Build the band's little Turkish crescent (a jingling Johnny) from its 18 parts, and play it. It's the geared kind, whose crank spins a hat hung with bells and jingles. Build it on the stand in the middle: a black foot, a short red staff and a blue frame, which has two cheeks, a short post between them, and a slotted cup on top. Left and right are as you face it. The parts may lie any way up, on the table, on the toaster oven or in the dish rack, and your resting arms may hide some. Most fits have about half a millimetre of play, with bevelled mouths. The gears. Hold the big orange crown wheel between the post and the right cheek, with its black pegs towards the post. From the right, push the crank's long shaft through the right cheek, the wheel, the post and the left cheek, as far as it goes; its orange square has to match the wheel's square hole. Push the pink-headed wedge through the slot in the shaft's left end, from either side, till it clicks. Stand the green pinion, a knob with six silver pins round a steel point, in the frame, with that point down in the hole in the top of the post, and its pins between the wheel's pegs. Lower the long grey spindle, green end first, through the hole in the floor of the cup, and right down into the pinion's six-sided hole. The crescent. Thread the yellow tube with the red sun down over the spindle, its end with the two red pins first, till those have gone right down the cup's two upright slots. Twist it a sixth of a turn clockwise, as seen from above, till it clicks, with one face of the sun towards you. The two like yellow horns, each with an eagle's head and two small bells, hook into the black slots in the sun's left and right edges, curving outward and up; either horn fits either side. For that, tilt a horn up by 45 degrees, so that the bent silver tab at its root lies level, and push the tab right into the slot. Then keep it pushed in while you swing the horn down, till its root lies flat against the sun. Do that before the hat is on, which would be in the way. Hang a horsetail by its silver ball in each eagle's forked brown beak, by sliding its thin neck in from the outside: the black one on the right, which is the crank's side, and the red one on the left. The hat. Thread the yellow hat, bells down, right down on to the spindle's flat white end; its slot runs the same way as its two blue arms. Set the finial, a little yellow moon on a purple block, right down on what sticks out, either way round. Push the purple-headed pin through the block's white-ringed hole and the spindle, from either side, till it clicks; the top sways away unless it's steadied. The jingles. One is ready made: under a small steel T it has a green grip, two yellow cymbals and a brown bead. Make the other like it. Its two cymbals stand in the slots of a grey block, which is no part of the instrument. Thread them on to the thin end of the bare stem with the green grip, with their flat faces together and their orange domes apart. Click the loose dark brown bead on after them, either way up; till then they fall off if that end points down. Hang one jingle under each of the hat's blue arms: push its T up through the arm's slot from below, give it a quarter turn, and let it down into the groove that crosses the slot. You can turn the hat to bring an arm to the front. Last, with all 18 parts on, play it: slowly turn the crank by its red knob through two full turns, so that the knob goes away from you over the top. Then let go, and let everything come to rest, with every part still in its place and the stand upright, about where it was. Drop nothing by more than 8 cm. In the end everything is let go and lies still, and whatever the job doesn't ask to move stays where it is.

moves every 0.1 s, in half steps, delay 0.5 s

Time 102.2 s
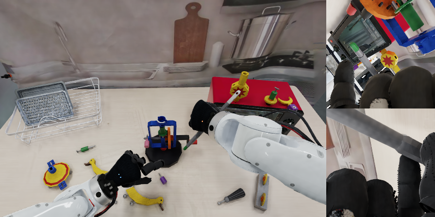C547 R532617341523594524553509415010e611583256 L489640315551578537557437553049e391588238

R457434507516494482493 L497484508504500511500
R453438508515494481493 L498484509505500509500
R452438513516494477493 L498486509505500509500
R459450511513494480493 L497488508504498508500
R456462514513494480493 L497488510503498510500
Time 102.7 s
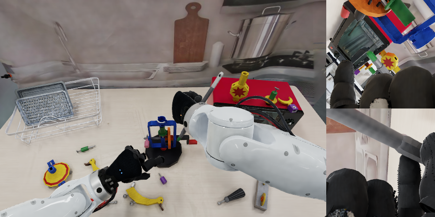C547 R521602342541583538558508419010e599585270 L488637317543581541562441551049e389585239

R451468517515496478493 L497488513503500510500
R452474516512496481493e446496529 L499488514504500508500
R462484516510496485493 L497492513503498505500
R469494514507496488493 L500494510502498504500
R474496513506498489493 L498494509
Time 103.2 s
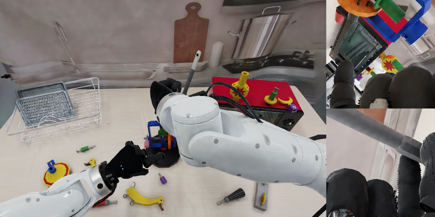C547 R511590344554568549563506423010e587583280 L488634319535583544567445550049e388583240

R479496511506498492493 L499492507502500504500
R483494509505498494493 L501494506
R485496506504498495493 L501496506
R485494506504498495493 L501498506502500501500
R485494506504498495493 L501496506502498504500
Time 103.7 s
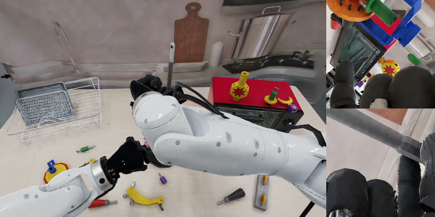C547 R502588347561557555566503425010e577582286 L487633321531584545569447550049e388582241

R484494508504498495493 L498496506
R489494504 L500496503
R495494503
R498494503e501488506
R497494500e501488506
